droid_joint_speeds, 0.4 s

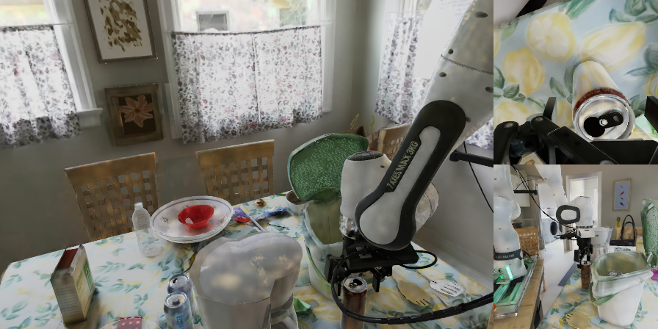R joints -9 4 2 -158 -1 162 41, 379 -39 137, -2 1 -100, 71 70 0, 87. Camera 169 551 710, 62 -69 -37, -76 -65 -7

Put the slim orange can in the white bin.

[0.00, -0.01, 0.01, -0.01, 0.00, 0.01, 0.00, 0.36]
